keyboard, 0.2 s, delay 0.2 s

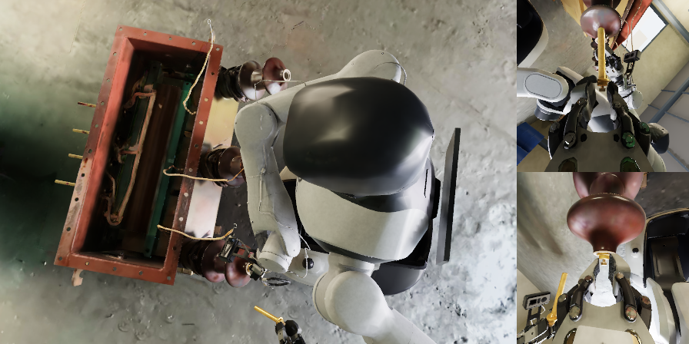R -12 1265 -78, -28 93 -25, 39 35 85, 16. L 69 1181 -229, -39 40 83, -69 -73 3, 16. Camera 2134, 0 99 17, 100 0 0

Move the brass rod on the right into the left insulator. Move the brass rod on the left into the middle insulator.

R> x16 L> x16
